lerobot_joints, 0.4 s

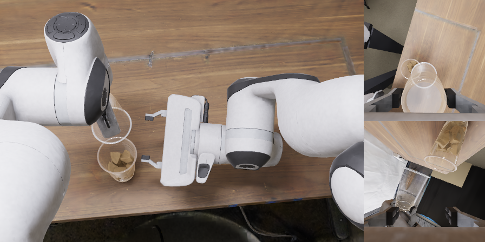R joints -26 16 45 -147 115 108 36, 402 71 229, 19 98 3, -90 18 -38, 77. L joints 2 -9 -12 -138 -4 131 -69, 468 164 284, 3 -3 -100, 96 29 2, 64. Camera 4 39 1145, 43 -4 -90, -10 -99 0
{"right_j1.pos": -26.0, "right_j2.pos": 16.3, "right_j3.pos": 45.2, "right_j4.pos": -146.9, "right_j5.pos": 114.7, "right_j6.pos": 108.2, "right_j7.pos": 36.4, "right_grip.pos": 98, "left_j1.pos": 2.3, "left_j2.pos": -9.5, "left_j3.pos": -12.4, "left_j4.pos": -138.4, "left_j5.pos": -4.5, "left_j6.pos": 131.1, "left_j7.pos": -68.6, "left_grip.pos": 81}

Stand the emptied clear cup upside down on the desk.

{"right_j1.pos": -25.1, "right_j2.pos": 14.6, "right_j3.pos": 44.3, "right_j4.pos": -147.5, "right_j5.pos": 115.5, "right_j6.pos": 108.2, "right_j7.pos": -5.1, "right_grip.pos": 99, "left_j1.pos": 1.5, "left_j2.pos": -1.9, "left_j3.pos": -12.5, "left_j4.pos": -130.2, "left_j5.pos": -0.9, "left_j6.pos": 128.2, "left_j7.pos": -56.9, "left_grip.pos": 81}
